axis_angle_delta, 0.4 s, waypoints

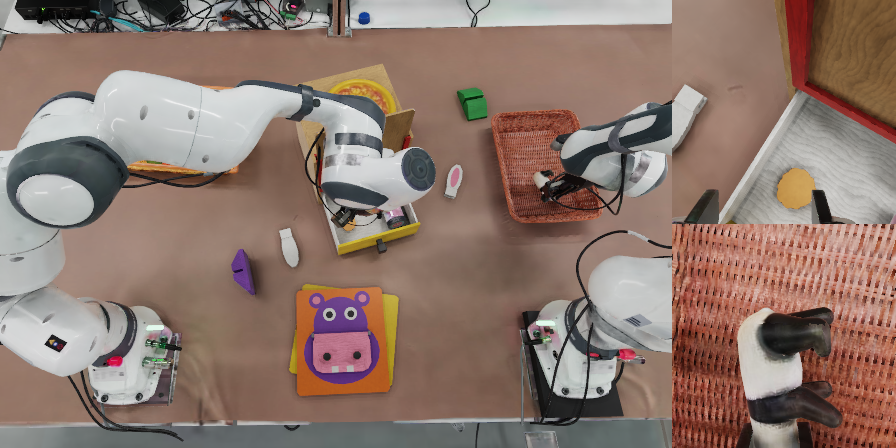R 345 -555 49, -4 13 -99, 24 -96 -13, 25. L 273 0 157, 22 32 -92, 74 -67 -6, 56. Camera -98 23 1034, 35 0 -94, -1 -100 -1

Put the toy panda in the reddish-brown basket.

right position: 0.8 -0.2 -1.3; rotation: 0.84 0.04 0.55 0.6; gripper: 0.0
left position: -0.3 -2.9 -3.1; rotation: 0.25 -0.37 0.90 3.0; gripper: 5.6
